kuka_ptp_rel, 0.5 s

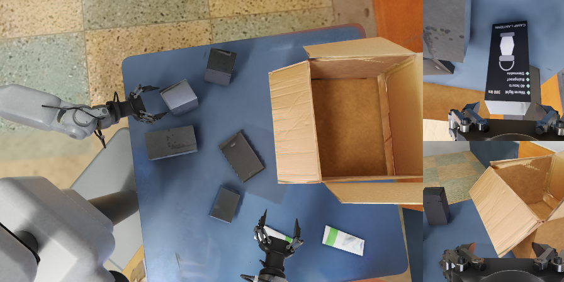R joints 41 -33 -68 117 65 -35 -34, 411 -453 346, 76 30 -58, 38 -93 1, 89. L joints 25 -34 43 -125 111 -18 39, 464 55 187, 72 -42 -55, 48 88 -4, 89. Camera 386 -208 1438, 6 4 -100, 63 -78 1

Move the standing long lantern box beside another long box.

L: PTP_REL {A1 -13.19, A2 -3.82, A3 -5.48, A4 6.54, A5 -22.03, A6 -23.99, A7 -5.97}
L: GRIP(89.3)
